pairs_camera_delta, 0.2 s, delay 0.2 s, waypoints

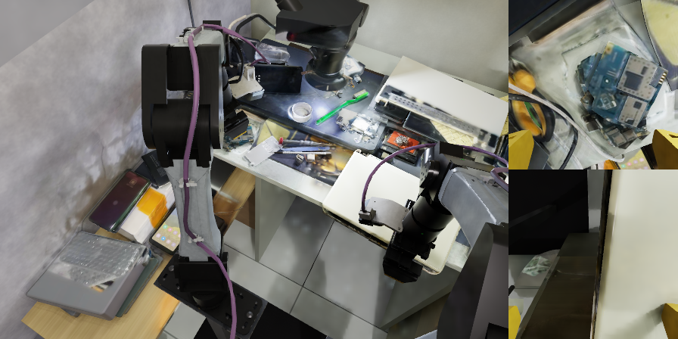R 284 151 691, 0 57 82, 49 -71 50, 93. L -65 -119 853, 11 43 90, 54 73 -42, 78. Camera 868, 0 -55 -83

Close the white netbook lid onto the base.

R: position x=-2 y=+0 z=+9 rotation rx=+1.5 ry=+0.6 rz=-0.1 grip=+1 | L: position x=+13 y=+10 z=-6 rotation rx=-3.3 ry=+4.4 rz=-0.9 grip=+1
